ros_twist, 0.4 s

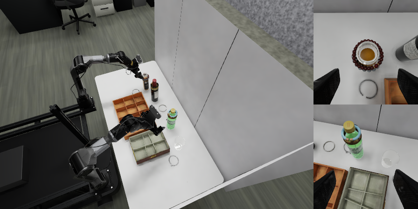R 402 -187 322, 65 21 -73, 26 -96 -4, 82. L 446 313 206, 48 1 -88, 2 -100 0, 82. Camera 246 -579 1133, 20 52 -83, 93 -36 0

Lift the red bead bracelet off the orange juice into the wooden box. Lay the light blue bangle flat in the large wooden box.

right_twist: {linear: {x: 0.084, y: 0.061, z: -0.055}, angular: {x: -0.04, y: 0.06, z: 0.08}}
right_gripper: {position: 0.082}
left_twist: {linear: {x: 0.055, y: 0.001, z: -0.015}, angular: {x: 0.00, y: 0.01, z: 0.00}}
left_gripper: {position: 0.082}
